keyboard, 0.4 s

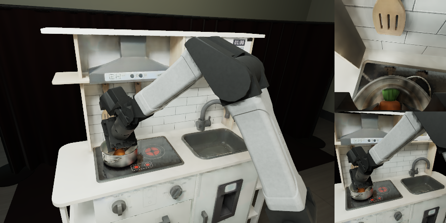R -147 397 582, -36 69 63, 87 1 49, 40. Camera 424, 2 39 92, 100 -4 0

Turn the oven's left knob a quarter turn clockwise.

> d6 r46 s6 i8 j5
